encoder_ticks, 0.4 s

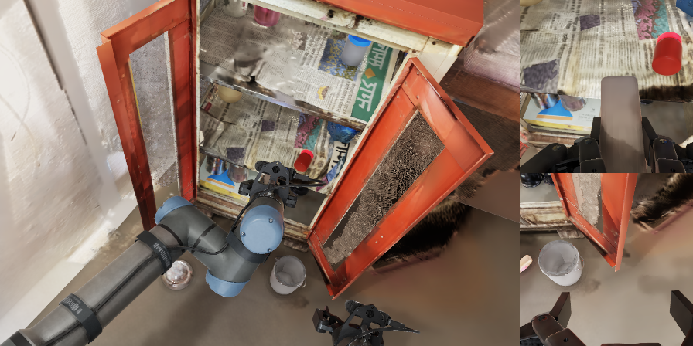R joints -15 -30 -127 -102 53 71, 315 -227 344, 62 -1 -79, -1 -100 0, 87. L joints -110 -83 -105 -37 109 -19, 535 41 427, 74 8 -67, 11 -99 0, 35. Camera 13 10 1254, 55 7 -83, 31 -94 13
1880,1705,605,888,2653,2858,87,801,1103,853,1629,3290,1836,35

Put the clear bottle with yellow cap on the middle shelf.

1880,1705,605,888,2653,2858,88,866,960,983,1656,3244,1884,0
